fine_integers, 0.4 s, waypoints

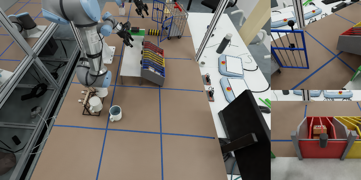R 342 -95 227, 64 -1 -77, -1 -100 0, 88. L 442 262 294, 55 -43 -72, -63 -77 -2, 67. Camera 436 -1135 1007, -4 57 -82, 100 7 0
34155,-9506,22680,29486,-143,10721,8760,44238,26161,29414,25554,-9255,10420,6671

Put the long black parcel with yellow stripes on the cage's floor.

34156,-9513,22675,29489,-133,10687,8757,46174,42064,15115,27424,-1816,14122,8718
